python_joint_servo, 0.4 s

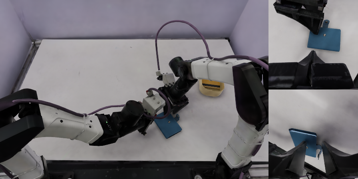R joints 19 104 63 -44 -19 -5, 259 -160 23, -3 33 -94, 43 -85 -31, 38. L joints -65 97 40 29 -10 -6, 207 -77 64, 52 -71 -46, -81 -59 0, 0. Camera -123 2 705, 59 -2 -80, -3 -100 0
right.servo_j([0.331, 1.811, 1.097, -0.773, -0.325, -0.090])
right.gripper.move(0.038)
left.servo_j([-1.142, 1.692, 0.707, 0.498, -0.178, -0.097])
left.gripper.move(0.000)

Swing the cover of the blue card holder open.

right.gripper.move(0.037)
left.servo_j([-1.146, 1.746, 0.649, 0.647, -0.181, -0.100])
